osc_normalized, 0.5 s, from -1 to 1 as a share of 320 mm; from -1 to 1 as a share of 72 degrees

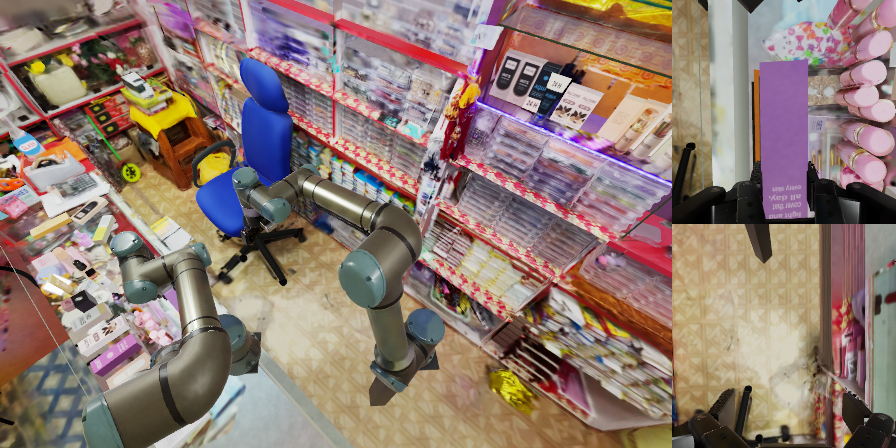R 347 219 198, -3 -4 -100, -69 72 0, 87. L 173 538 139, 0 0 -100, -71 70 0, 35. Camera -343 13 1201, 60 -5 -80, -4 -100 3

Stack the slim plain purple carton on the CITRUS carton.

[0.000, 0.000, 0.000, 0.000, 0.000, 0.000, -1.00, 0.004, -0.005, -0.089, 0.000, 0.000, 0.000, 0.21]
